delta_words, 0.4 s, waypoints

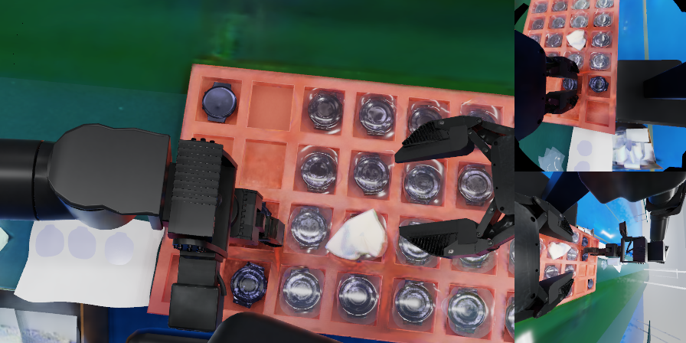R 155 769 148, -86 51 -3, -2 2 100, 73. L -11 887 118, 19 98 -3, -98 19 11, 26. Camera 906, 0 98 22, 100 0 0

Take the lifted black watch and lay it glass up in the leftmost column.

R close 1 L right 1 up 5 near 2 tipaway 1 close 19
